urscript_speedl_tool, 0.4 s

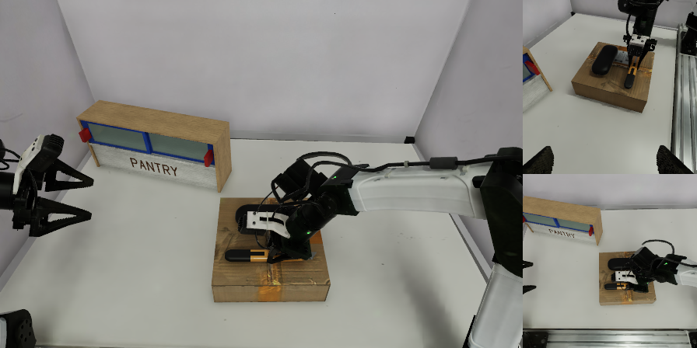R 34 590 398, -50 86 -2, 1 -2 -100, 25. L -293 404 380, 86 43 29, 32 -1 -95, 82. Camera 678, 1 67 74, 100 -2 0

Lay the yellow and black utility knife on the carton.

speedl(in_tool([0.000, -0.001, 0.001, 0.00, 0.00, 0.00]), a=5) # right
rq_move(236) # right
speedl(in_tool([0.000, 0.000, 0.000, 0.00, 0.00, 0.00]), a=5) # left
rq_move(32) # left
